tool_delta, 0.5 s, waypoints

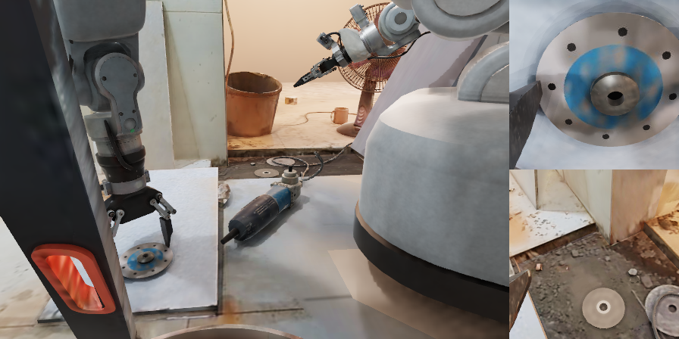R 128 88 955, -77 55 33, 38 -3 93, 101. L -187 325 455, 7 100 -1, 73 -5 68, 84. Camera 379, 0 34 94, 100 0 0

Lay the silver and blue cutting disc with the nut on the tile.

L502498505500500500493
